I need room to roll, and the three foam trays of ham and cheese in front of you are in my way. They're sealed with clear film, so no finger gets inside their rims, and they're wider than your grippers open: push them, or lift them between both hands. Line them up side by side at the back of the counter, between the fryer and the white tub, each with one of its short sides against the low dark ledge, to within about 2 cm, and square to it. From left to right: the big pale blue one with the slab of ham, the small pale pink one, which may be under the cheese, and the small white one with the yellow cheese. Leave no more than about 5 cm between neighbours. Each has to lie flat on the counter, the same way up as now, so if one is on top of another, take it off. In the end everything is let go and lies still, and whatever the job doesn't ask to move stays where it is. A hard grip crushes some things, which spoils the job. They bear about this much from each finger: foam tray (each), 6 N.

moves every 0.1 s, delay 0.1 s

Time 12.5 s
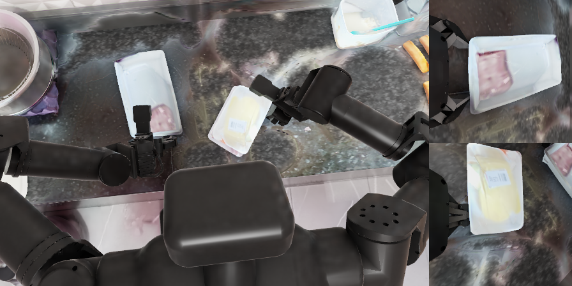C579 R542752322476596512548501588000e611674269 L453757303499592540600499505102e393647267

R475496517502495501500 L489498519501503501500
R470498517501493500500 L489500520500505500500
R473497513501494501500e482494521 L489499518
R472496511501494501500e482493520 L489499518501503501500
R470498512500493500500 L489500520500505501500
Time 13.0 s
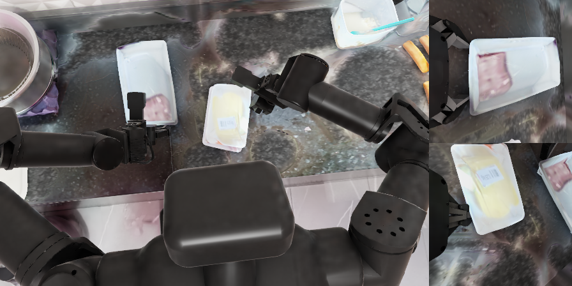C579 R530752329474596511540500592000e601673279 L448756312501591541600499499102e393643267

R473496509501494500500 L491498518500503501500
R477496506501496500500 L493498517501503500500
R475498505500495500500 L493500518501504500500
R473498503500495501500 L492499520
R477497502501495501500 L495499518
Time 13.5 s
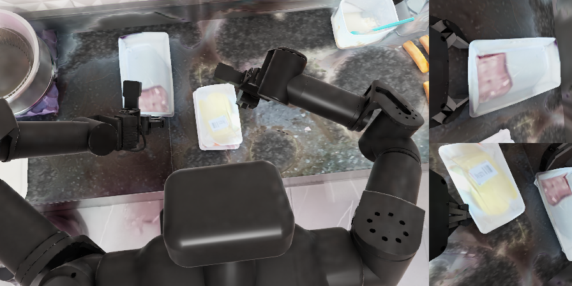C579 R518752333474596508532500595000e593672285 L444757320504591541600499492102e394641269

R491495502 L498499515
R501492503 L499499514
R506483504 L500494504
R506478504 L501491495
R503481504 L501493493
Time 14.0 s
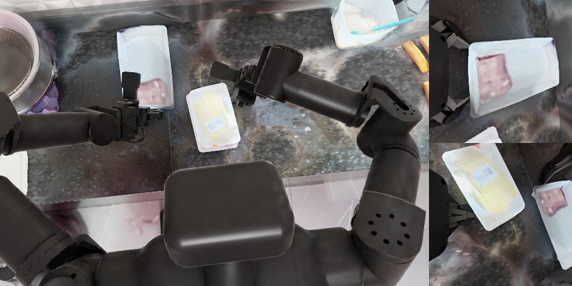C579 R517748333473596508528500596000e591669287 L444755325503591541600500492102e395639271

R502476504e506484506 L500481494
R503468502e506480508 L499467493
R502475506 L499475498
R500490505 L499491501
R499498501
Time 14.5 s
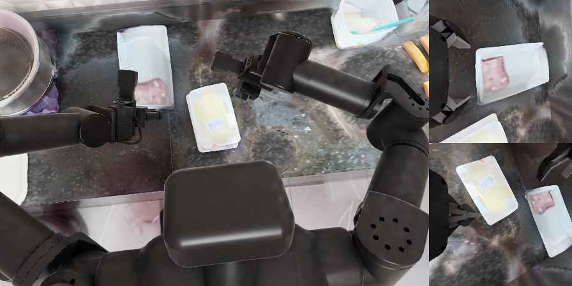C579 R518738334473596508528500596000e594664289 L444746323504591541600500492102e391634267

hold
R499498500
R499498500
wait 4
R500499498498507504514 L501490500
R499499495496514508507 L502480499
R500501493495517510507 L508476501503498495492
R500502492494517511500 L514477502505495490492
R500502492494517511506e513516480 L519484499505494489486
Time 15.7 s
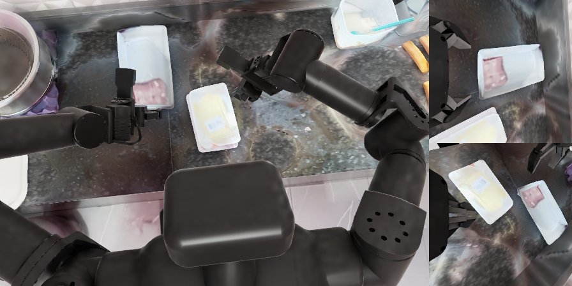C579 R517736333464593510545508589007e596670284 L446739322506590542600496494099e389632264

R501502492494517511505e514512481 L523489498505494489490
R504503494495517510508 L525496494504494488486
R503503493495517510506 L525499493504494488490
R501503491494517510508 L525501492504494489486
R501502492494517510505 L526502492504494489490
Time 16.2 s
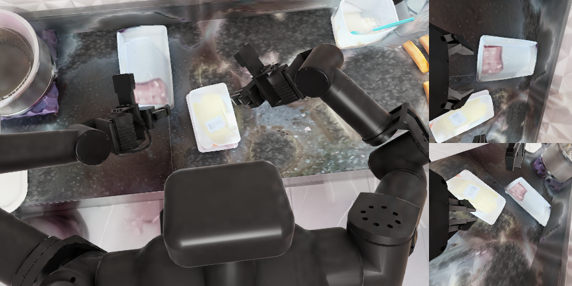C579 R517735330450585515566526570017e602678273 L457735321518583552597476504079e386637260

R501503492495516510508e513510475 L527503492504494488486
R502503492495516510506e514508474 L528503492504494488491
R503504491494516509508 L527503491504494489487
R502503490494516509505 L527502491504495489491
R501503491495515509508 L526503491503495489486
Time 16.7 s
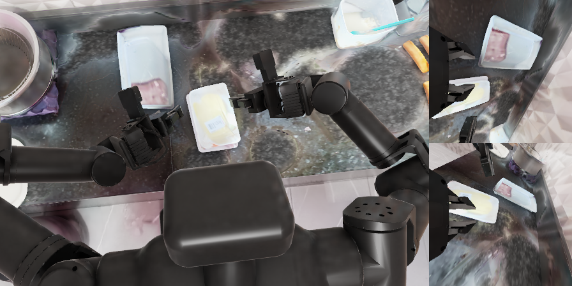C579 R516734327441577525577545546028e607684261 L469734319527573562589456512060e389647261

R501504492496513508506 L522503492502496491490
R502504492496510506500 L518503493502497493494
R502503494498505503500 L511501497501498496500
R501502496498504502505 L509501497501499496491
R500501498498505503505 L508499499502498496491
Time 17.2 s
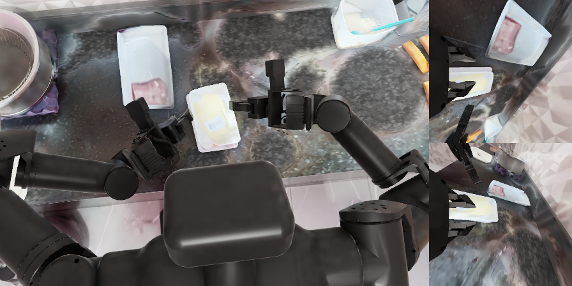C579 R516735325438571532578555529036e609687251 L478735316532567567582445515048e393656262

R500502497498506503500 L509501498501498497494
R500502496498505503500 L509501498501498497500
R499501496498505503500 L508500499502498496500
R499501497499505503500 L508502498502498496500
R499501496499503503500 L506501499501499497500
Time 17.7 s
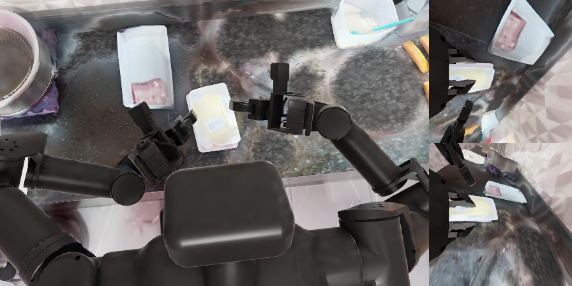C579 R517735324437569536578560520039e610688246 L481735316534563570578440517041e395660263

R500501497 L504501499
hold
hold
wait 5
R497511499 L502510501
R495521498 L504520501
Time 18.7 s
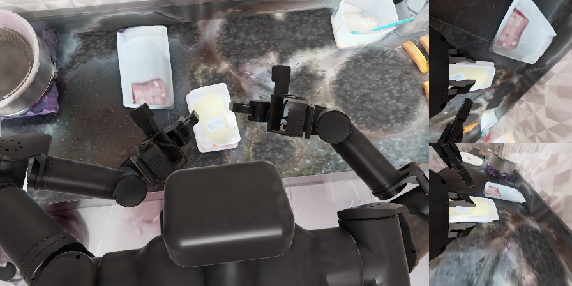C579 R517735324436568537577561519039e609689244 L483735316535562571577438517041e396662263

R493522496 L507520500
R492516496 L509515500
R490508497 L511507501
R488503497 L511503501
R493495498 L507494501
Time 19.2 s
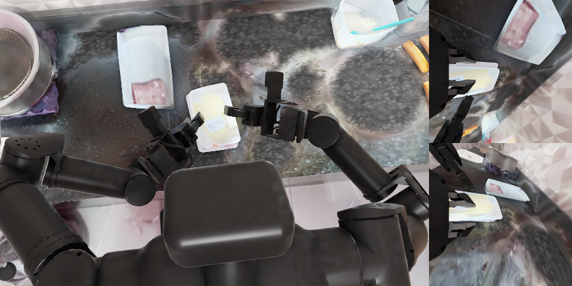C579 R513742322436568536576562518039e606692244 L487742316535562571577438517041e400666265

R497488500 L502488500
R500485501 L500484501
R501484502 L500483502
R500490502 L500488501
R500496502 L500494501
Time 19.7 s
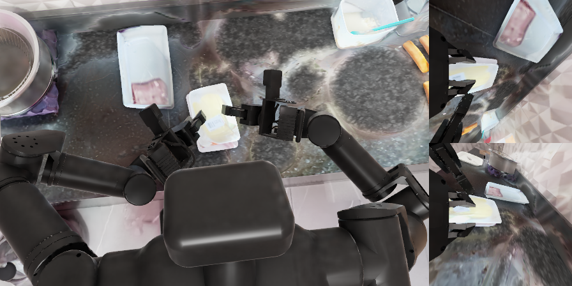C579 R511737322437568536577562518040e606692244 L488737316534562570577438518041e400665266

L501498501
L501498501
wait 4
R500507500 L500507500
R500514500 L500515500
R499516498 L500517498
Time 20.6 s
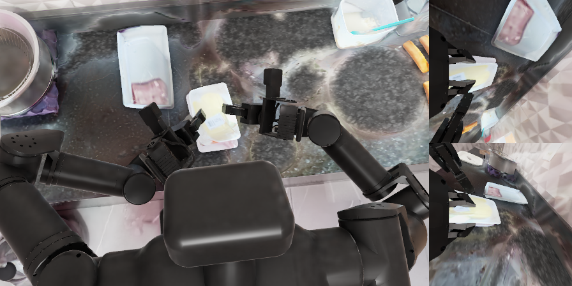C579 R512738323437568537577561519040e606692244 L488737317535562571577438516041e400665266

R499514498 L500514498
R497508502498500500500 L501508502501499501500
R495505506 L500505506503497501500
R496497507 L500499503
R499492503 L500494499
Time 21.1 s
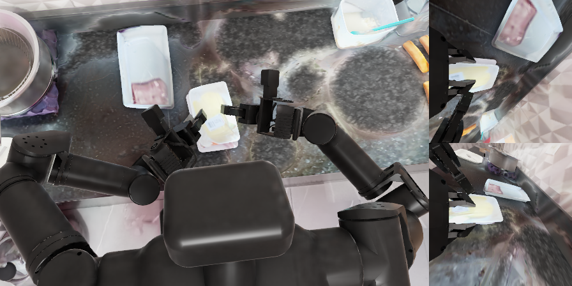C579 R511742324437569536577561518040e604693246 L488741318533560573577438516041e403668266

R499486501 L500488499
R499482501 L500483501
R499488501 L500488501
R499495500 L500495501
hold
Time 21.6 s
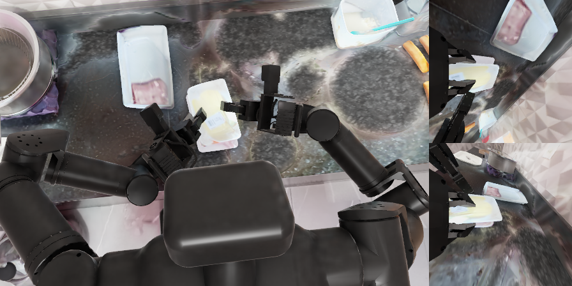C579 R510737324437569536577561518040e604692247 L488736318532560573577438517041e402666267

hold
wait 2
R505500510 L505500512
R510500522499501500500 L510500524500502500500
R514499532500503500500 L514496534501503500500
R514498535 L514496537
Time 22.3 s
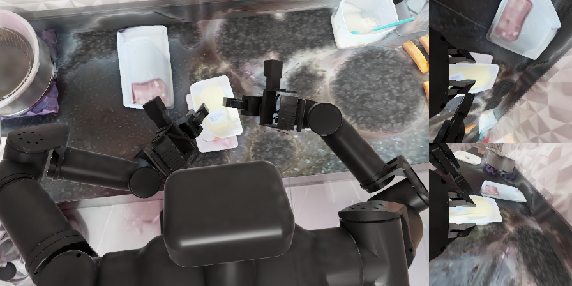C579 R513737329437569535577561517040e604691250 L490737323534561572577439516041e404665269

R511499528501502500500 L511496530501501500500
R511498528501503500500 L512496529501502499500
R512499530 L512498533501502500500
R512499530500502500500 L512496532
R512499531500503500500 L513497532501502500500
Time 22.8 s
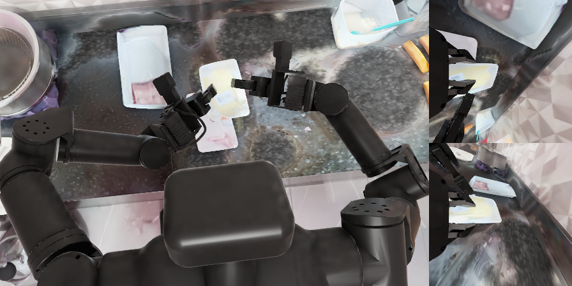C579 R519737343438569538578561514040e603689258 L496737338536561571578439513041e409663274

R512500532 L513499534
R511499529500502500500 L511496533502501499500
R511498529501503500500 L513496532501502499500
R512499530 L513499533
R511499528500502500500 L512495532501502500500
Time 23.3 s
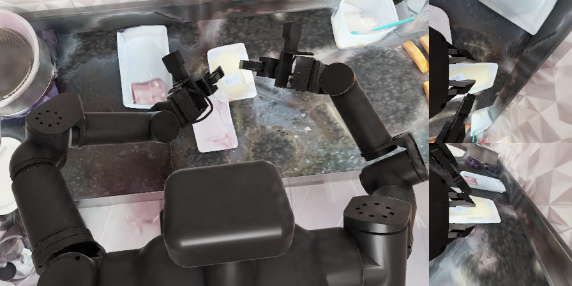C579 R526737358440569541578562511040e600686266 L502737354539561569578439511041e417662280

R511498530 L513496531
R511499531500502500500 L513498534501501500500
R511498529 L513497531501502500500
R510501529500502500500 L512499531
R511504531500503500500 L513502534501501499500
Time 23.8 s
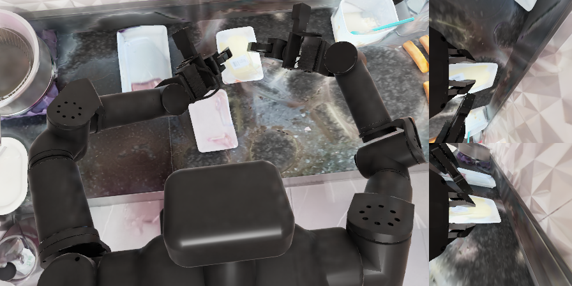C579 R532737372441569542578562508040e595681276 L509737369541561568579439507041e428661284

R508502521 L510501523
R505502517 L508505517500501500500
R506506519500501500500 L509509518
R504511515 L507513515e525514497
R501514509 L505517508e521517494
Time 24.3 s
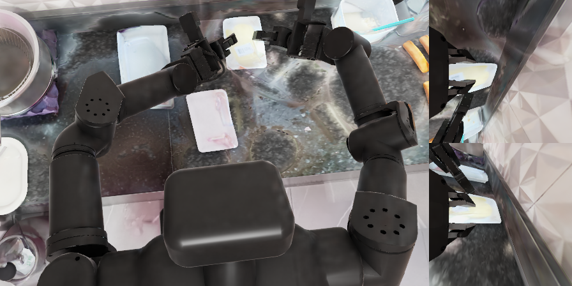C579 R537740383443569544579561506040e589676284 L513739381543560567579439504041e440662286

R499520503 L503524501
R499521501 L503524498
R502513500 L498516497
R507505500 L494508496
R511496502 L489498499
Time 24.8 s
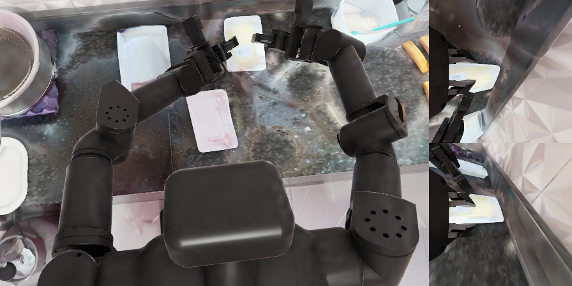C579 R537747384442568544578562506040e585674287 L514746382543560567578438505041e447668284

R512492501 L489492500
R509478502 L491477502
R507469501 L493467502e473489502
R506479501 L495475503e482494500
R504495500e500504497 L496492502
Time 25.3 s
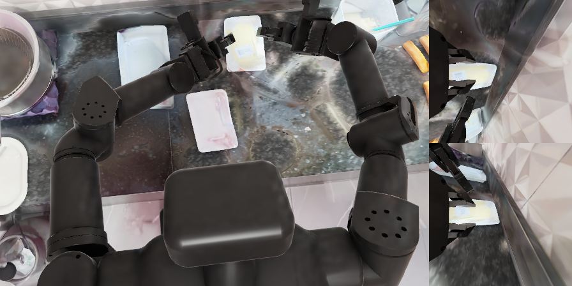C579 R540737385442569544578562506040e589673286 L511738381543560567579439504041e438665285

R503504499e497505498 L498502500
R499502500 L498503500
R501502500 L498502500
R502503500 L498502499
R502502499 L498502499
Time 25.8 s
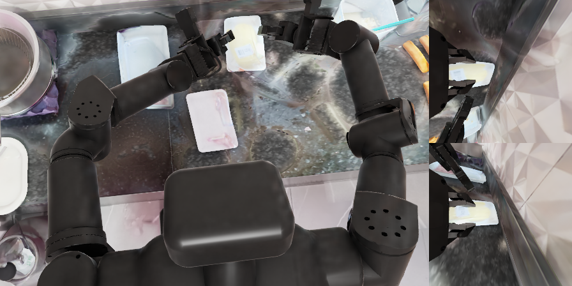C579 R541737385442569544578562506040e589674286 L510736382543560567579438505041e437664285

L499502500
hold
hold
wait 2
R496501486501495497506 L496488496501501501500
R491503471502491494506 L492477492501501503500
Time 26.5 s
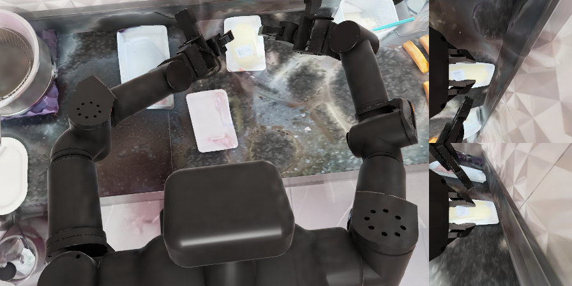C579 R541737384443569544579561507041e590674285 L510737381543561567579439505041e436664285

R491504468502490494505 L489471495502501503500
R492505466502490494509 L484478490504501505510
R492504465503489493508 L477488483504501507510
R491505466502490493505 L476495480503502507507
R491505467502490493508 L475496481503502507509
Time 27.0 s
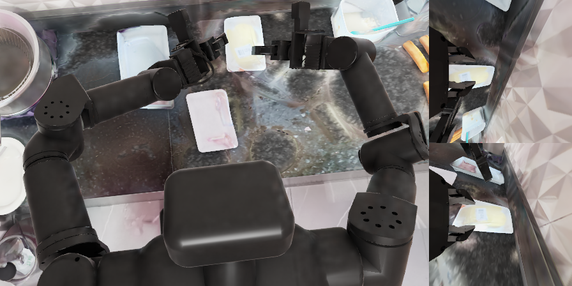C579 R536738368444574537583550524053e598678277 L503729374539562569584446501049e423659283

R490504465502489493507 L474496479504502507508
R492504467502490493505 L476498480503501506506
R491504466502489493508 L476499480503501507509
R491504464503489493508 L475498479504502507508
R491504467502490494505e506505488 L476499480503501506505
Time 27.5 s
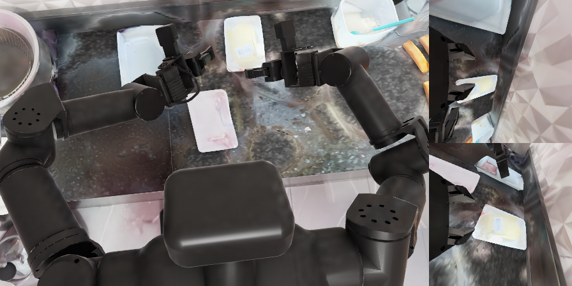C579 R531739351447579531582539542064e603680271 L491728363533562571590457496061e411656278

R492505467502490493508e504505489 L475499480503501507509
R490503466503489493507 L475498479503502508508
R490502467502489494505 L476498480503501507506
R491504467502490494508 L476498480503501506509
R491503466502489493508 L475499478503501507508
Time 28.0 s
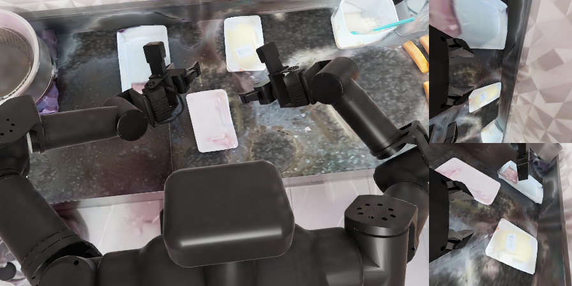C579 R526741335452584525577526558074e606681266 L479728352527562574595469491072e400652272

R491504466502489493505 L475499480503501507505
R490503468502490494508 L476498480503501507509
R490504465502489493507 L474498479504501507508
R490503466502490494505 L476499480503501506505
R489503466502490494509 L475500480502501507509
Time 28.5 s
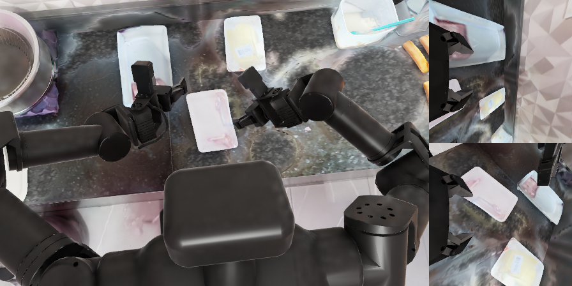C579 R522742319459589521568514572086e607682265 L467728341521560577598482488085e392650264

R489503466502489494508 L476499480503501507508
R489503469501490495505e499496506 L478499481503501506506
R493502480501494497500e502492508 L486500488501501504500
R497504488501495497507 L488499491501500503507
R498507490501494496507 L488498491502500504507
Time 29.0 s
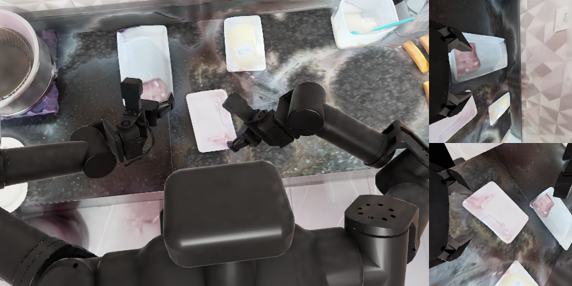C579 R518744305465592518557506582095e606682265 L457728333517559579599492485094e386648256

R496508489501495497505 L488500490501501503506
R495505491501496498500 L491499492501501502500
R497504492501496498500e501493508 L492498494501500502500
R497504493501497498500e502491510 L494499495501500502500
R500504495501497498500 L494499496501501502500
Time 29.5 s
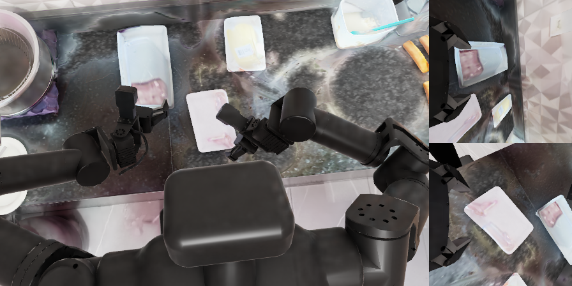C579 R516747300468593517551502586101e605682267 L453728328515558580599497485100e383647252

R499504495500497499500 L494499495501501502500
R499504495500498498500 L494499495501500502500
R499502496 L495499497
R498501497e501495505 L498499499
Re502494505
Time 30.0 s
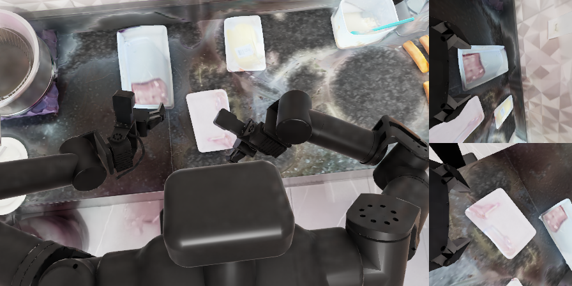C579 R516749298469594517548500588101e604681269 L450728326513558581599499484100e382646249

R502501502
hold
hold
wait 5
R497512501499501498500
R493525503497503495500
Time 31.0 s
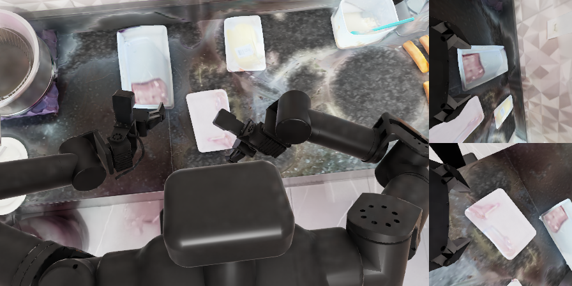C579 R516750299470594517549500587101e603680270 L450728326513558581599499484100e382646249

R486521506498502496500
R481511508
R484503517e484497515
R487500522500501501500e486493518
R489498532
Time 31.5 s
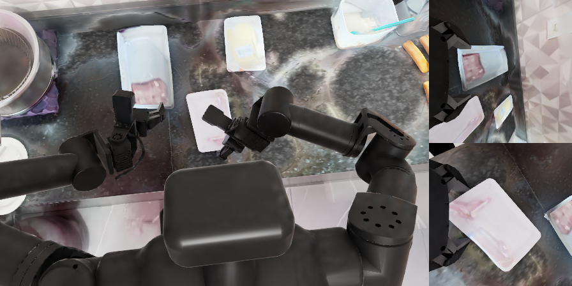C579 R510757303474596515551501586101e594683275 L450728326513558581599499484100e382646249

R487499536501502500500
R491498525
R491498523501501500500
R490500530500502500500
R491498525
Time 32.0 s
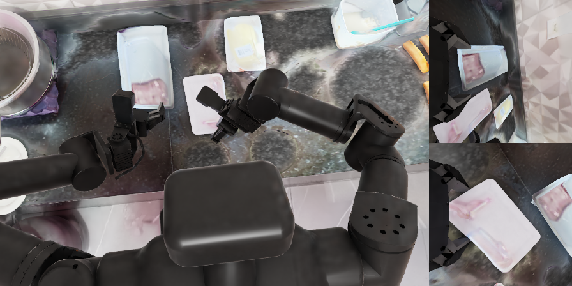C579 R505757317475596515553501585101e587680282 L450728326513558581599499484100e382646249

R491498526501502500500
R490500530
R492498525
R491497526501502500500
R490499531
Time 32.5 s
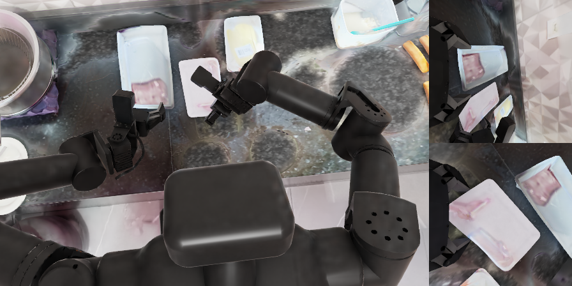C579 R501757330475595516556501583101e578676288 L450728326513558581599499484100e382646249

R492498525501502500500
R492498526
R490500531500502500500
R493497526
R493497525501502499500
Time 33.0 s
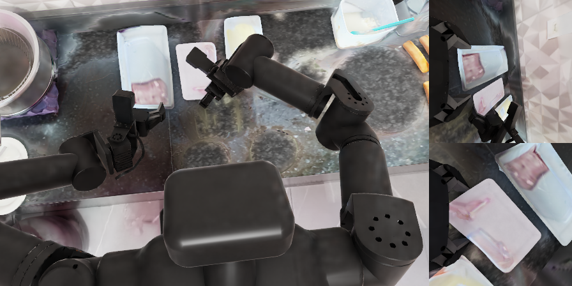C579 R498757344475595517559501581101e568672293 L450728326513558581599499484100e382646249

R492500531
R492498524
R495497520501501499500
R495499522
R494498523
